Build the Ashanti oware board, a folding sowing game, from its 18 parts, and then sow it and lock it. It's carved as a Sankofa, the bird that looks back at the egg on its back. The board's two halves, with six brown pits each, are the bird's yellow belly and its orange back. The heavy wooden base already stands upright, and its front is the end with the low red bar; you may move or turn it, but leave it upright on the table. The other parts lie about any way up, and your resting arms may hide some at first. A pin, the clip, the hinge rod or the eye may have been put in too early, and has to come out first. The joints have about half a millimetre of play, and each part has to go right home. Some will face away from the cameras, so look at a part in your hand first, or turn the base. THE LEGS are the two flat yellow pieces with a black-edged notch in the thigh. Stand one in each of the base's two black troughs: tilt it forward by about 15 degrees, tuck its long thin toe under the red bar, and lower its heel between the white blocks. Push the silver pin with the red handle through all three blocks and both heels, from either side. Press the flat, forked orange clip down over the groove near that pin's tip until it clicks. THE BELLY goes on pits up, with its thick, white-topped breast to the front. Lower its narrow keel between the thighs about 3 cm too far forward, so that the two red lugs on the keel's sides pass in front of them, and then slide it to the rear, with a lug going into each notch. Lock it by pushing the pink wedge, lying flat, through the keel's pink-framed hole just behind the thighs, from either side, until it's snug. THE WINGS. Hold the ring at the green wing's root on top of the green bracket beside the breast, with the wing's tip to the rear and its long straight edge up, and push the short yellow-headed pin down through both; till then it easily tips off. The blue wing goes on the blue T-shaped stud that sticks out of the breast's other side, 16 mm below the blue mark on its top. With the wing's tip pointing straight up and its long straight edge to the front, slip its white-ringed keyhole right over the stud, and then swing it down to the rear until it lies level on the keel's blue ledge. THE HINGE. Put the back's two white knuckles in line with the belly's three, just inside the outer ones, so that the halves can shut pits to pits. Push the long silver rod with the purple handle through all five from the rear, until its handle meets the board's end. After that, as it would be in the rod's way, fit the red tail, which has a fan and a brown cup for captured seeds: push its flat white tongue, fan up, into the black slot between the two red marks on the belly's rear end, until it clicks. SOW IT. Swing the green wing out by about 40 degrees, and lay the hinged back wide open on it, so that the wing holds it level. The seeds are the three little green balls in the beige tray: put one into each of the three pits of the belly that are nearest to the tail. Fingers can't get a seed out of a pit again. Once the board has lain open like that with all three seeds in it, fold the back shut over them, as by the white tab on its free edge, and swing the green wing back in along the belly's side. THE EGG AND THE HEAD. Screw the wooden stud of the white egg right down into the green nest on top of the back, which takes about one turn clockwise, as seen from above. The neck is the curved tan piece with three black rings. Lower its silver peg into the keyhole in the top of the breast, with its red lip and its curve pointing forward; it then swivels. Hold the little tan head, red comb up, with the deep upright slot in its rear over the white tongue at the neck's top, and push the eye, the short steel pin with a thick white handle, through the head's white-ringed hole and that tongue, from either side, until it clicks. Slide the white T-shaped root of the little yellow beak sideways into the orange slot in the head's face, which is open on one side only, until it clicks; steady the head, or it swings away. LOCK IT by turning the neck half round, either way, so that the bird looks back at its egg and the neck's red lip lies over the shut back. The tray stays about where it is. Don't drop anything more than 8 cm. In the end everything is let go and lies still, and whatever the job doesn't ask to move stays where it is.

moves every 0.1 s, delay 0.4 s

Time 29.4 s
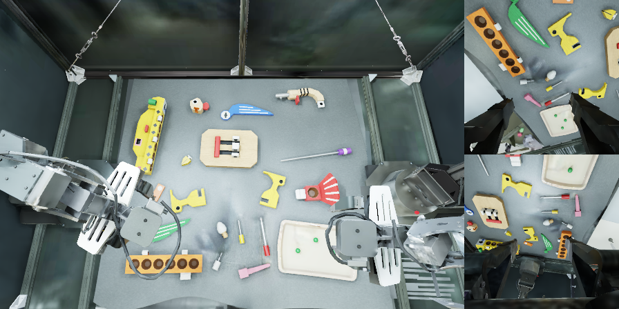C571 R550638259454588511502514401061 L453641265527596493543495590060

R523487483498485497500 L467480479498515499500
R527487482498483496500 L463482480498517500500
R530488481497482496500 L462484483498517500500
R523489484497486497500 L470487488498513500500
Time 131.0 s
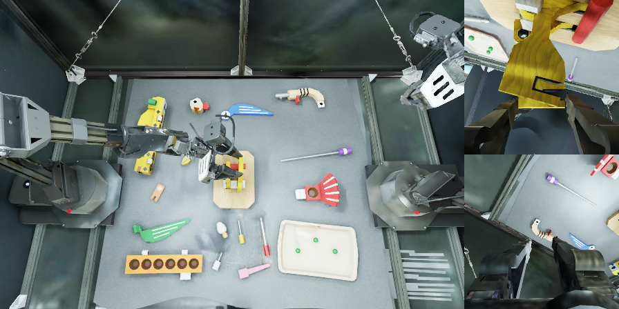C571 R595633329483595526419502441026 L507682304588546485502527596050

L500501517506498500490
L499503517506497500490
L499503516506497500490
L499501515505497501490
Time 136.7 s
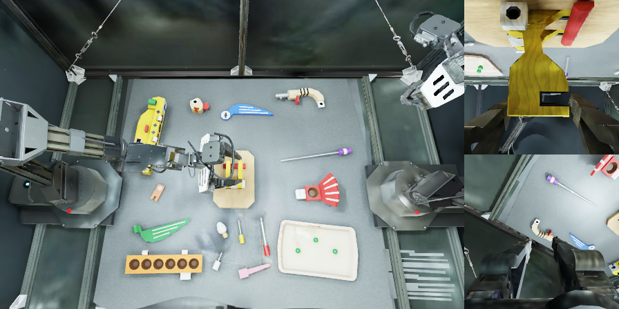C571 R595633329483595526419502441026 L506684302587548498502501600060

L488485497
L487488497
L489492497
L492493499
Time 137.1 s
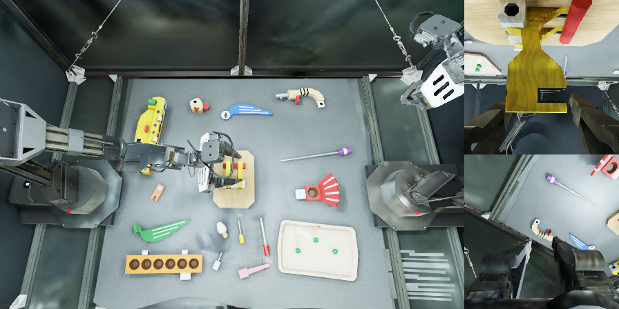C571 R595633329483595526419502441026 L506683302588548499501501600060

L492495500
L492494500
L493495500
L495496500
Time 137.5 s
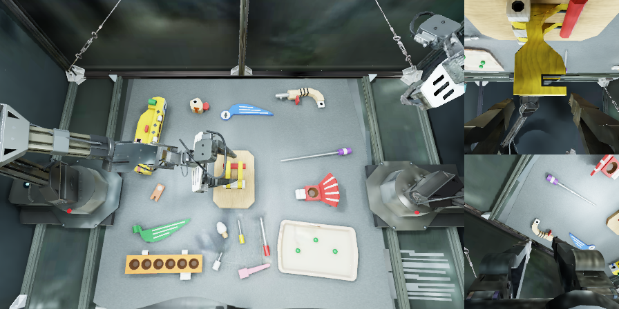C571 R595633329483595526419502441026 L502680301588548498501501600060

L498498500
L499499501
L499499500
L499498500
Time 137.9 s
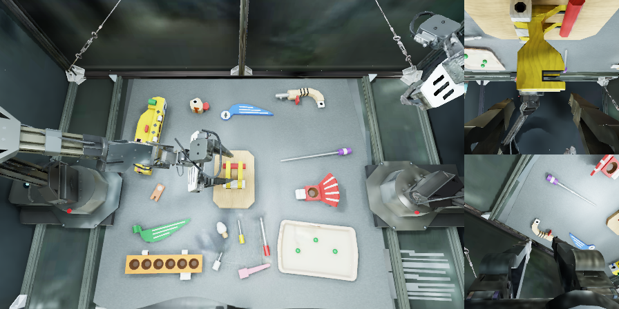C571 R595633329483595526419502441026 L500679301588548498502501600060

hold
hold
hold
hold
R496494500499501500500 L499495498500502499500
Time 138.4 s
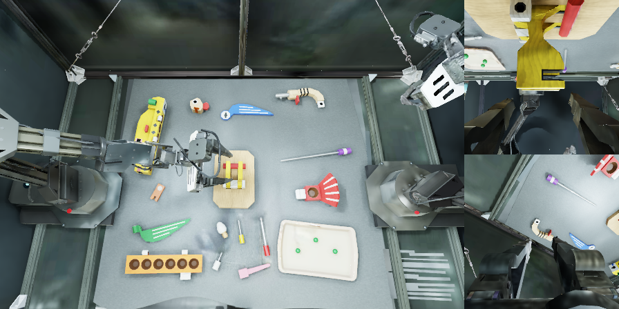C571 R595633329483595526419502441026 L500678302588548498502500600060

R493488500 L498490495499503499500
R480489501497503500500 L500478491498505496500
R470492501495505501500 L502471487498506494500
R462498500495505500500 L504465482498508492500
R460503498495505500500 L507461480498510491500
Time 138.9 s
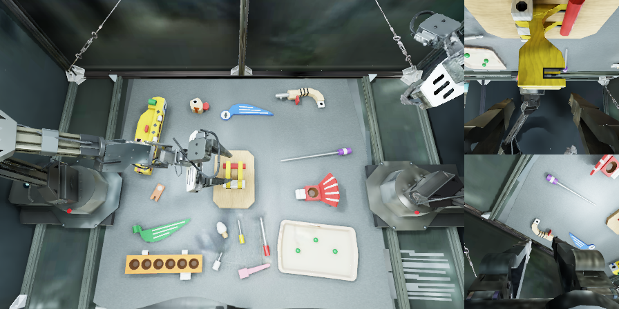C571 R593631329484595525418501442026 L499676300588547496503502600060

R465504498496504500500 L508463480498510491500
R466506496497505500500 L507464477498511492500
R465508493498505500500 L505464475498511492500
R462509491498505500500 L504461473498512492500
